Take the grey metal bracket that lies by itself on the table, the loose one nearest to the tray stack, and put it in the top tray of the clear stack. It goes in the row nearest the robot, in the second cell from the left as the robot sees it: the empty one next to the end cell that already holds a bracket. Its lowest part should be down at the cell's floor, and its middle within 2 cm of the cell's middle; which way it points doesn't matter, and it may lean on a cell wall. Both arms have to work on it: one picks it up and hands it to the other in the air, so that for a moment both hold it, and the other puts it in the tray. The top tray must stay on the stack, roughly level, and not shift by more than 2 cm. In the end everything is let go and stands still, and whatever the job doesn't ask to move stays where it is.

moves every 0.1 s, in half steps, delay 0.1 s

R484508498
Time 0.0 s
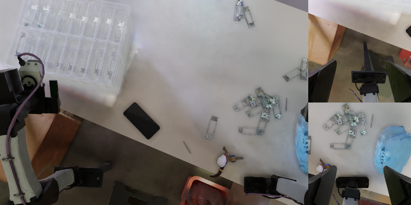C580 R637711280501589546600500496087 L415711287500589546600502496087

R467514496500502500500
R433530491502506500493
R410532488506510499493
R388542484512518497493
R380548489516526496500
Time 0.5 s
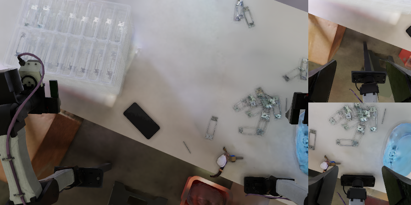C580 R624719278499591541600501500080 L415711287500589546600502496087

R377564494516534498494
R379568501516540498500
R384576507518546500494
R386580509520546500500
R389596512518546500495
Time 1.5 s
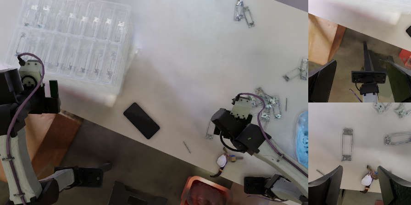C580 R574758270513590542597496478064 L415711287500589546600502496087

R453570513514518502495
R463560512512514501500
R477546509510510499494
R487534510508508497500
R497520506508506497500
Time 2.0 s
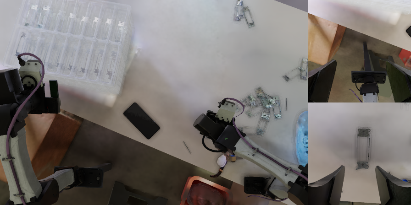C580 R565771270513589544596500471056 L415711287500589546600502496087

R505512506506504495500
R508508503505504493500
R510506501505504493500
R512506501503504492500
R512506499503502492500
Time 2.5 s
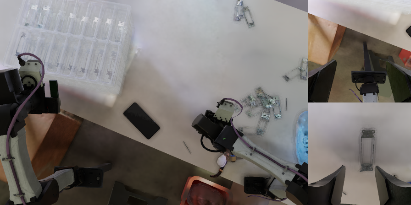C580 R563772271512588545595502470055 L415711287500589546600502496087

R512506499501502492500
R510506499501502494500
R510504497
R506502497
hold
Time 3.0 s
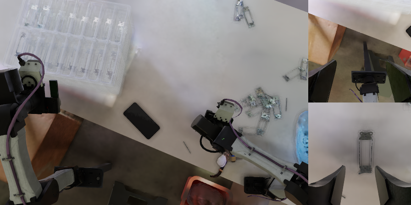C580 R564773272515587547595500469055 L415711287500589546600502496087

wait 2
R511508509
R520516520
R525536525
R522548532500496500500
R509552527500494502500
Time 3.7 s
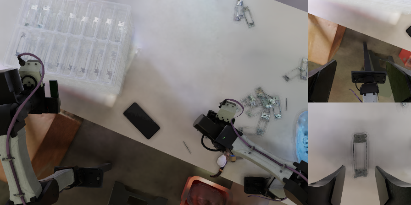C580 R568776272518587546595497468055 L415711287500589546600502496087

R497550525500492504500
R488540521503494508500
R488534519503494508500
R488524515503496508500
R490518515503496508500
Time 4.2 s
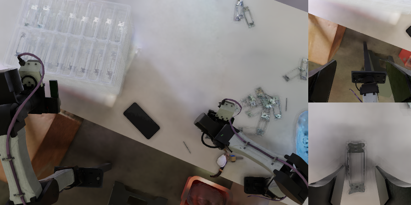C580 R570785274519587546595496469054 L415711287500589546600502496087

R492516517501498508500
R494514515501498506500
R495514509
R497514506
R497514506
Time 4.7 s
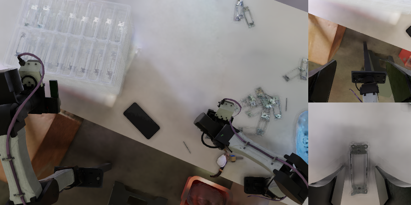C580 R569785275517586547595498469054 L415711287500589546600502496087

R497514506
R499514506
R498514504
R498514504
R498514502
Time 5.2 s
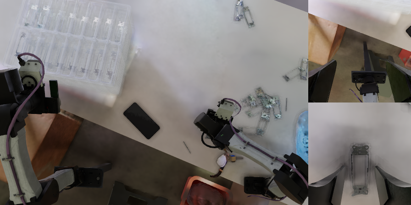C580 R569786275517586548595499469054 L415711287500589546600502496087

R500514502
R500514502
R500514500
R502514500
R502514498
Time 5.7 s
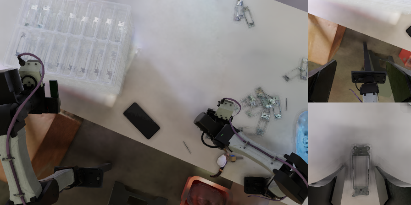C580 R568786276516586548595499470054 L415711287500589546600502496087

R502514498
R502496498
R502478496
R501458492
R499438490
R496438484
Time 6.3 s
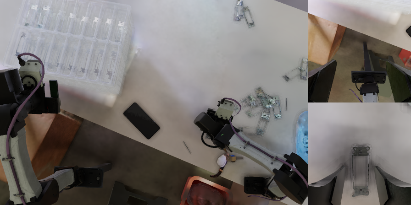C580 R569785275517586548595498470054 L415711287500589546600502496087

R490440483
R490446485501500508500
R489452491501500508500
R485454494503500510500
R485456496503500510500
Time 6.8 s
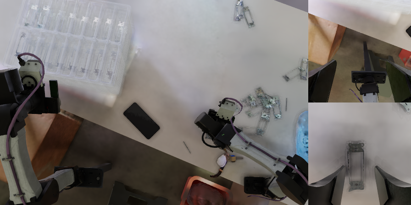C580 R570783274519587546595495469054 L415711287500589546600502496087

R483456496503500510500
R483456496503500510500
R484460498503500510500
R488474499501500508500
R496492498
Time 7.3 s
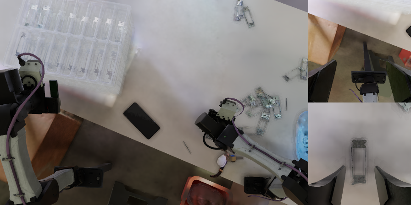C580 R568778274516587547595499470054 L415711287500589546600502496087

R500502496
R502504498
hold
R500502502
R500502502
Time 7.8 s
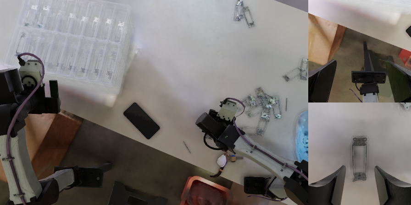C580 R568777273515587546595500470054 L415711287500589546600502496087

R500502504
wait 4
R501514510
R502526518
R502540518
R504554518
R505560509
R508560503
R508552501
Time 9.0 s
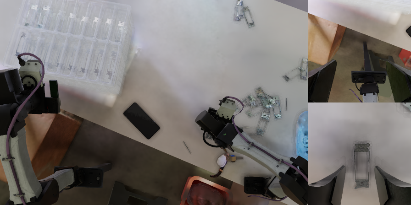C580 R568781275515587547595501469054 L415711287500589546600502496087

R506544501
R506534501
R508530499
R512528497497498494500
R511528495497498494500
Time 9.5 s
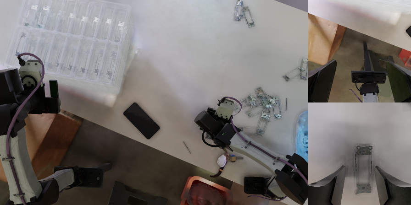C580 R567784276514587547595502469054 L415711287500589546600502496087

R513528494497498494500
R513528494497498494500
R511524495497498494500
R508514499
R508514499
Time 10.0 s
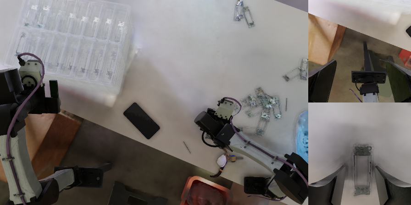C580 R568786276514587547595501470054 L415711287500589546600502496087

R508514499
R508514497
R508514497
R508514497
R508514497
R508514497
R508514497
R508514497
R508496497
R508478497
R507458493
R503438492
R502438486
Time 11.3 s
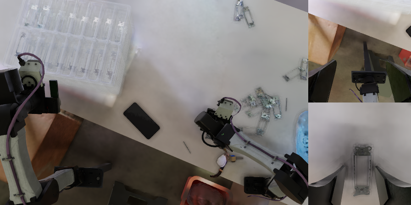C580 R568786275515587547596500471054 L415711287500589546600502496087

R494438485
R494444487
R491448493505504506500
R490450497507504505500
R488450499507504505500
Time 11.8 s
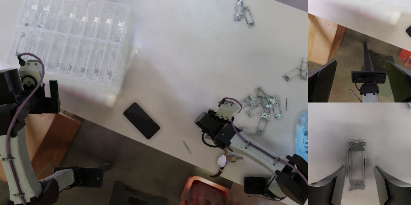C580 R570784273518588544595496470054 L415711287500589546600502496087

R488450501507502507500
R486450502507502507500
R490456503507502505500
R496472500
R504492498
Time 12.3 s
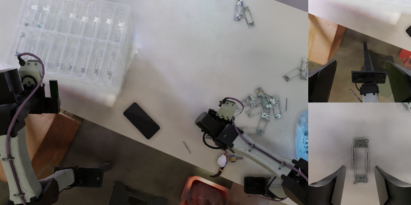C580 R567778274515587546595500470054 L415711287500589546600502496087

R508502497
R506502499
hold
hold
hold
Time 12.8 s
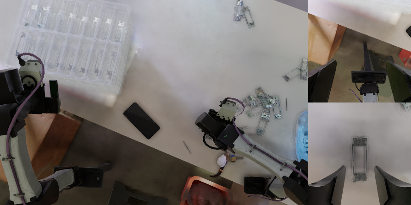C580 R568777273516587546595499469054 L415711287500589546600502496087

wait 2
R501514508
R504526516
R504540518
R504554516
R506562513
R507564511
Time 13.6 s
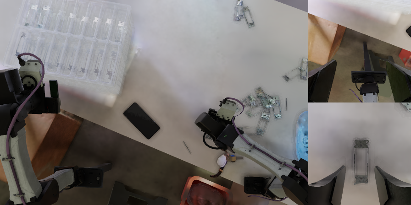C580 R568779274515587547595500469054 L415711287500589546600502496087

R505554509
R503544510
R503536508
R505532508
R509532505
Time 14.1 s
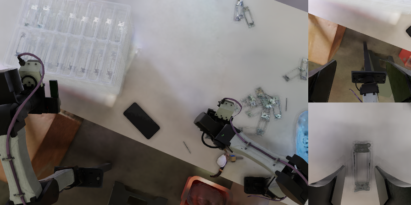C580 R567784275515587547595501469054 L415711287500589546600502496087

R510532503
R510532503496496496500
R510530503496496496500
R508526501
R502514500
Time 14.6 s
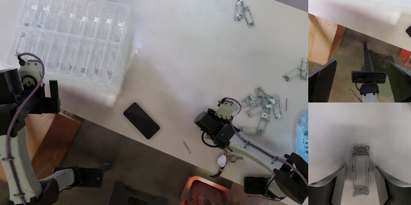C580 R568786275515587547595500470054 L415711287500589546600502496087

R504514498
R504514496
R504514496
R503514494
R503514494
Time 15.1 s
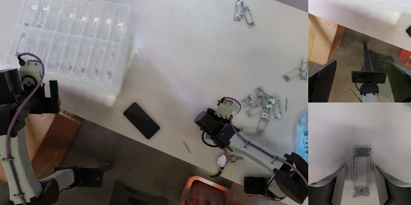C580 R568786276515587548596500471054 L415711287500589546600502496087

R505514493
R503514494
R503514494
R503514494
R503496494
R503478494
R503458490
R501438488
R498438482
R492440481
R490446483503502506500
R489452489503504508500
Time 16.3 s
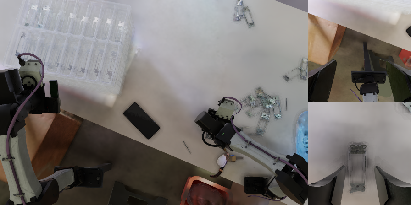C580 R570784274518587545596496471054 L415711287500589546600502496087

R485454492505504508500
R485454494505502508500
R485454496505502508500
R486454498505502508500
R486458500505502508500
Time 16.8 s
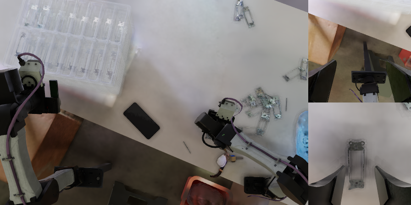C580 R570782273517587545595496470054 L415711287500589546600502496087

R492474499
R500492496
R504504496
R502504498
hold
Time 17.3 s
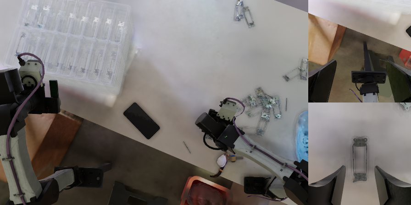C580 R568777273515587547595500469054 L415711287500589546600502496087

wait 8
R503512510
R504522520
R506534521
R506548519
R508554515
R509554509
R507544507
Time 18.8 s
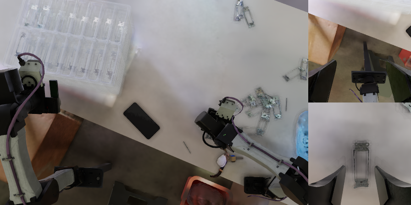C580 R568781275515587547595500469054 L415711287500589546600502496087

R505538506
R507530505
R508526503
R510524503
R510524501
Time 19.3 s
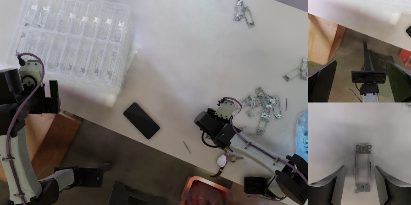C580 R567783276515587548595501469054 L415711287500589546600502496087

R512524501
R512524501
R510520499
R504512500
R500506500
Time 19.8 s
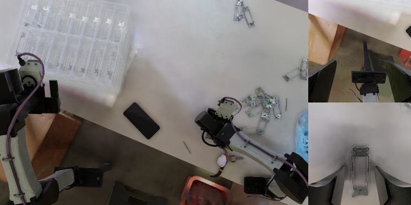C580 R569786276516587547595499470054 L415711287500589546600502496087

R500506500
R500506500
R500506500
R500506500
R500506500
R500506500
R500506500
R500506500
R500506500
R500506500498500502460
R500506500498500502460
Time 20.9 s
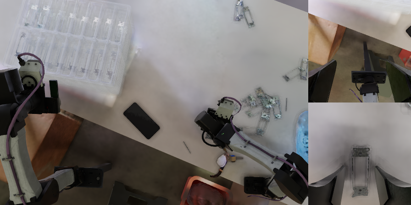C580 R569786276515587547596499471046 L415711287500589546600502496087

R502506498498500500475
R505506493496500498485
R505506493496500498485
R505506493498500498485
R503490494 L515500494502500498495
R503474494 L531498488504500496495
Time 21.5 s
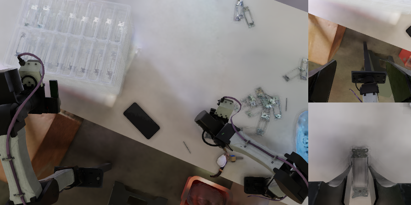C580 R568786277514587548596500471029 L415711287500589546600502496087

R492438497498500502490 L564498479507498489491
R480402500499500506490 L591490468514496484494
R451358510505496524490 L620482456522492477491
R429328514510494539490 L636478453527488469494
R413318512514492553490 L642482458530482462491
